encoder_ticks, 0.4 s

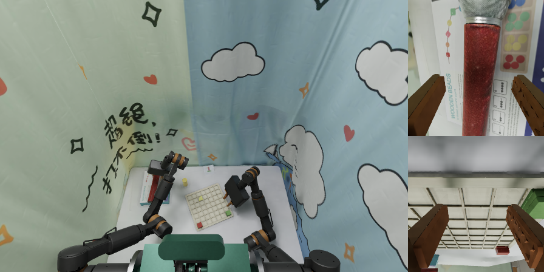R joints 134 -110 75 84 31 -125 -66, 399 -145 38, -17 45 -88, -93 -36 0, 40. L joints -126 -126 111 -75 46 125 -13, 528 254 109, 13 41 -90, 1 -91 -42, 46. Camera -71 -40 1174, 64 2 -76, 0 -100 -2
3577,794,2897,3004,2406,626,1296,40,611,617,3316,1193,2571,3467,1903,46

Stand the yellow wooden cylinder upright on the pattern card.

3577,794,2897,3004,2406,626,1296,39,735,699,3551,1025,2505,3366,1703,45
